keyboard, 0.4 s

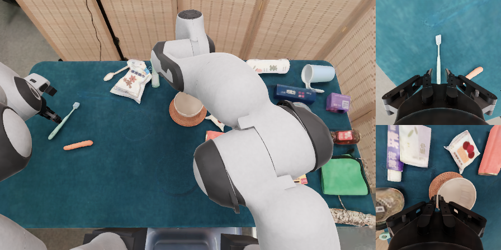R 5 791 466, -1 98 -17, 0 -17 -98, 6. L -526 794 339, 0 100 0, 87 0 -49, 36. Camera 861, 0 93 36, 100 0 0

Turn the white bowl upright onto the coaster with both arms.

R> r1 z24 L> a1 f33 w1
